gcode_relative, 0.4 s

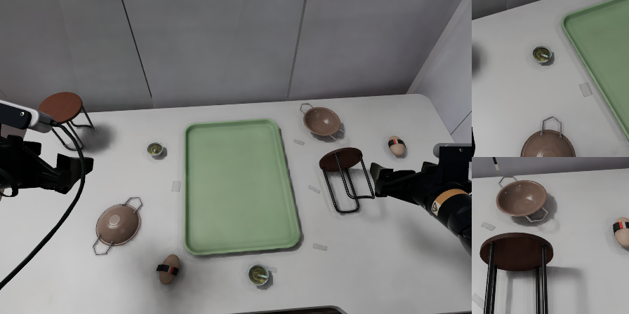R 290 -316 182, 84 2 -54, -2 -100 -7, 100. L 298 282 279, 63 -35 -69, -42 -90 7, 100. Camera -10 24 699, 56 -4 -83, -8 -100 0

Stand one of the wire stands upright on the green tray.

T1 G91 G1 X15.6 Y22.8 Z-46.0 A7.4 B4.3 C3.6 S99.8
T2 G91 G1 X72.8 Y54.4 Z-32.4 A0.2 B-2.3 C1.6 S99.8
